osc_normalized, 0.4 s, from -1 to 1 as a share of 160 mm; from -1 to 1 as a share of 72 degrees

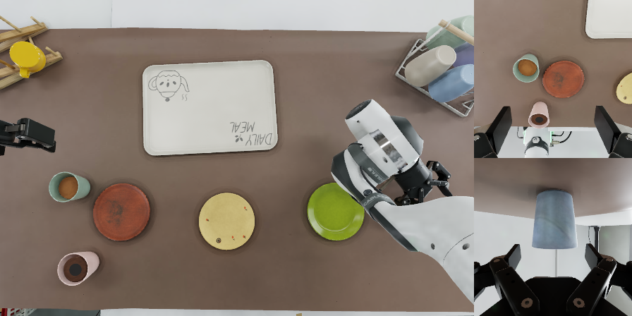R 410 -511 86, -66 -68 -32, 72 -70 -1, 87. L 525 361 327, -12 -4 -99, 4 -100 3, 88. Camera 443 -1 862, 12 -1 -99, 0 -100 1

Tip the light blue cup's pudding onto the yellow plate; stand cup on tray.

[-0.097, -0.097, -0.129, -0.002, 0.001, 0.002, -0.99, 0.000, 0.000, 0.000, 0.000, 0.000, 0.000, -1.00]
